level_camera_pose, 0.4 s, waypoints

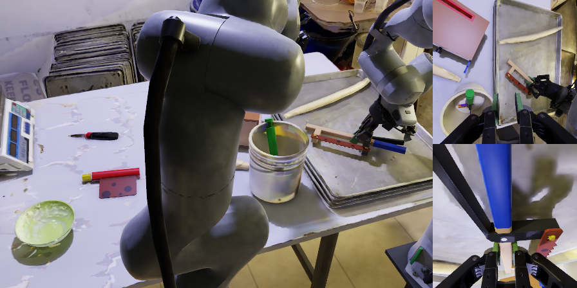R 439 908 1112, -39 91 17, -43 -2 -90, 20. L 188 613 1065, 26 88 40, 88 -39 28, 28. Camera 966, -1 64 77, 100 1 0
R610727528461591517457498410020 L547653516526588540588461528028

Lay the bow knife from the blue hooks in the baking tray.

R610730527463591517459501409000
